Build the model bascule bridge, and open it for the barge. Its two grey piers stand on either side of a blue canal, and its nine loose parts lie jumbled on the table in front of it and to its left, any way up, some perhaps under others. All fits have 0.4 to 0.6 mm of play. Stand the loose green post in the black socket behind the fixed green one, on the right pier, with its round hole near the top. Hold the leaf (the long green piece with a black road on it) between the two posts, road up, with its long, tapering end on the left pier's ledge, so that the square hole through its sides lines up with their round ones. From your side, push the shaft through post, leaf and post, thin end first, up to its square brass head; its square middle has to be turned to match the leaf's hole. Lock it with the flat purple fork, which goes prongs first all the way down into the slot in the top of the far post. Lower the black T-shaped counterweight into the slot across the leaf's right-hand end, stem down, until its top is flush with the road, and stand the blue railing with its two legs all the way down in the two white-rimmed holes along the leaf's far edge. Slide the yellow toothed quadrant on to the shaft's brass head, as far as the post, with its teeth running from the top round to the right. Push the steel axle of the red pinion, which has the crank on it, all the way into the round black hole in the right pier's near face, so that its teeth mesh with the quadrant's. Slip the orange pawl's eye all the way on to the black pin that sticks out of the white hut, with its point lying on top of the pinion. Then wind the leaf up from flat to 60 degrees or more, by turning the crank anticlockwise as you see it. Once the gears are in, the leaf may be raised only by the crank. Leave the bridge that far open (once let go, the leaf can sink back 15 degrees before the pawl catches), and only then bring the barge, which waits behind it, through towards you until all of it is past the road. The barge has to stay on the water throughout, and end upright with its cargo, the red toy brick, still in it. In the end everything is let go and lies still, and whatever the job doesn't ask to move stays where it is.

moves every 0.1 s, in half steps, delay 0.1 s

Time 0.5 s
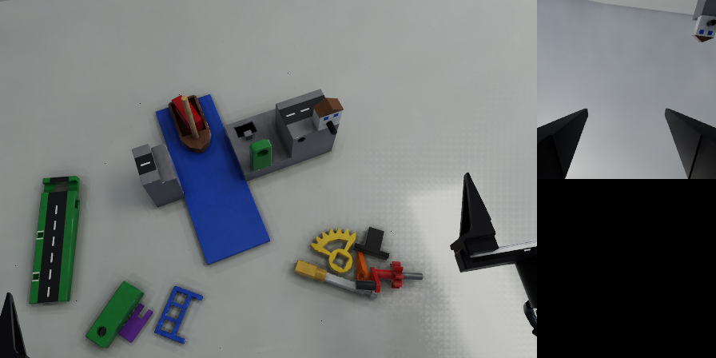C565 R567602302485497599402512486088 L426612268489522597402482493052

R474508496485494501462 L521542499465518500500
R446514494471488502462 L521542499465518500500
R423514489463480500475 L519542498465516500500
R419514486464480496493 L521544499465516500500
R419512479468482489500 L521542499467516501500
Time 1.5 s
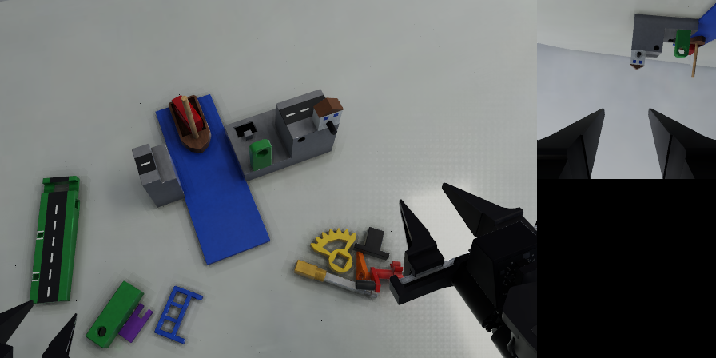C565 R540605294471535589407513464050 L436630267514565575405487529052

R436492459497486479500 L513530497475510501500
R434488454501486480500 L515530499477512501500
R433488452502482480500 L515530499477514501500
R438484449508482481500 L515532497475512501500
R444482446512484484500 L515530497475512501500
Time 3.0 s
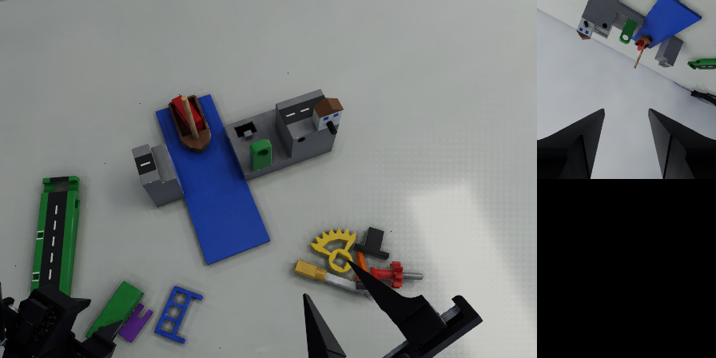C565 R514597270460533585424540449050 L445645268526585546413501549052

R489496487503496497500 L499514504496500501500
R489496487505496497500 L499514504
R494498492 L500510502
R497500497 L498504502
L496502501
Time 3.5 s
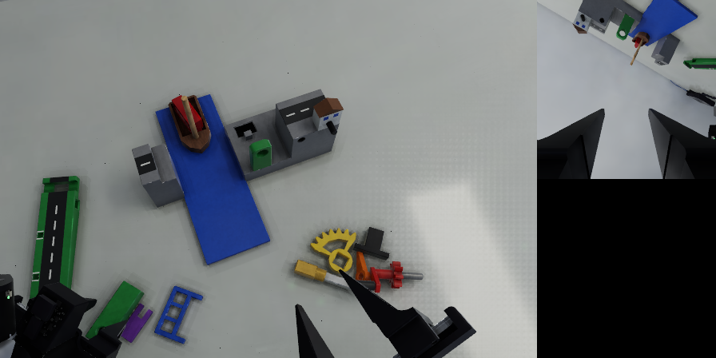C565 R512597268459533585426542448050 L446647269527586544413502549052

L496502501
L496502501
L496502501
L496502501
hold
L501512506
L502522511
L502528509
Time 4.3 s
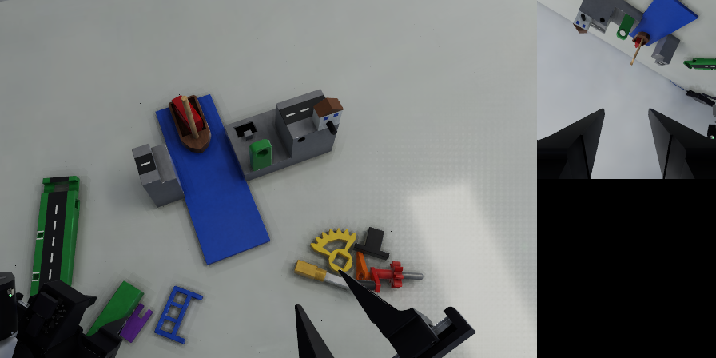C565 R512597268459532585426543448050 L445650271526585545413501549052

L503526505
L503516503
L503514503
L503514503
L503516503
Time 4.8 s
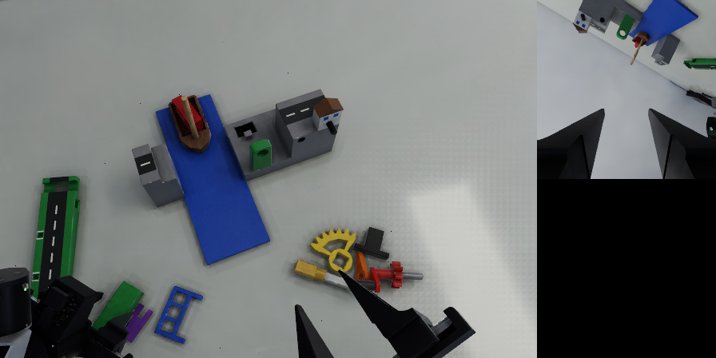C565 R512597268459532585426543448050 L446653272526586545413501549052

L505516503
L503512503
L502506498498500502460
L502502498498500502460
L502500500500500500462
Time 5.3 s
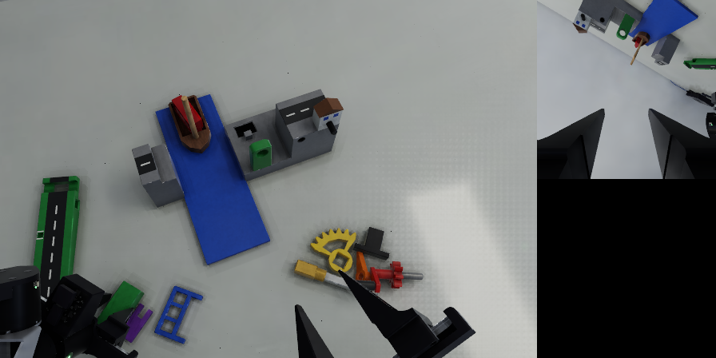C565 R512597268459532585426543448050 L446655273525586544412501548032

L502500500500500500468
L500500498500500500468
L500500500500500500468
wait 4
R489506520 L502470500
R478512542500502500500 L504440501498498500490
R486514542497506503500 L505440507
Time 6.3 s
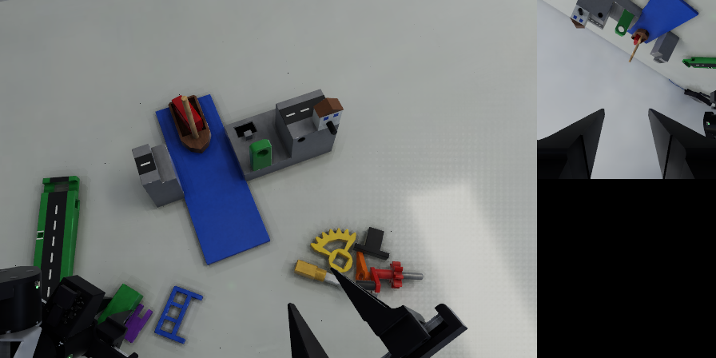C565 R509597271458531585427544447050 L447652270525588540412504547032

R487518546 L523442524497492493490
R480524553 L540448523484484488490
R491520541 L557448529480482487490
R500512518 L562450533478478487490
R501506504 L542470524487488493490
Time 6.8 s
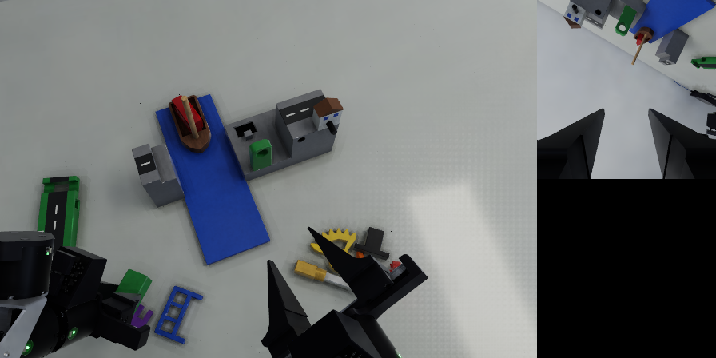C565 R506599279459531586425542449050 L456640275527590533406517531032

R502504502 L542470524485490493490
R502504502 L550466524478480489490
R502504502 L540472521486488491490
L544470524486488489490
L552468522476478486490
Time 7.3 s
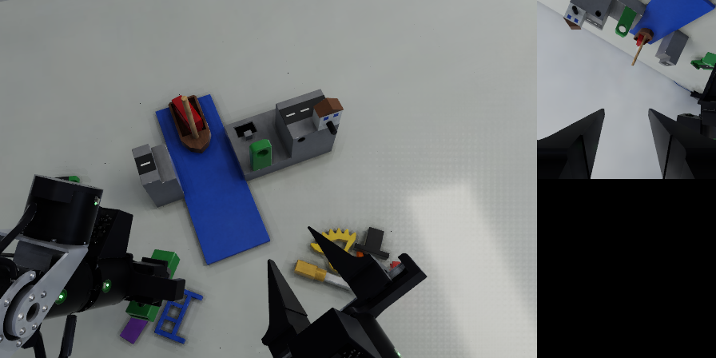C565 R506600280459532586425542449050 L465634279530593523405527514032

L542472522486488491490
L544470524488490491490
L552466522478480487490
L542472522486488489490
L542472522486488491490
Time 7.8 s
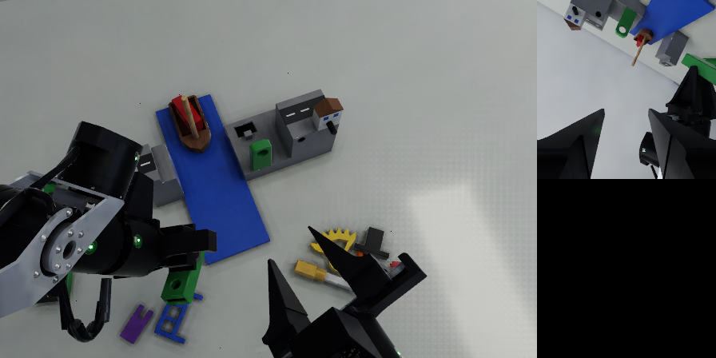C565 R506600280459532586426542449050 L477627284537592514407537497032

L550468522476478488490
L543472520486486491490
L544470522486488489490
L552466522476480486490
L540472521488486489490
